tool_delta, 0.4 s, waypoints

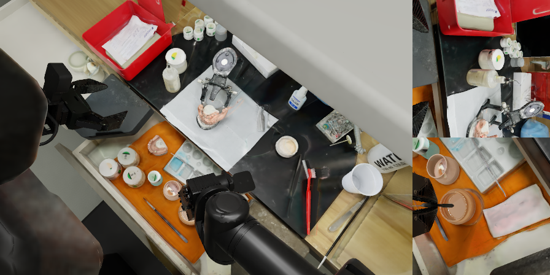R -50 831 85, -21 98 -6, 30 1 -95, 6. L -226 702 362, 63 60 50, 63 -2 -77, 95. Camera 761, 0 94 34, 100 0 0

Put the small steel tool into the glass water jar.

R509503545499499501494
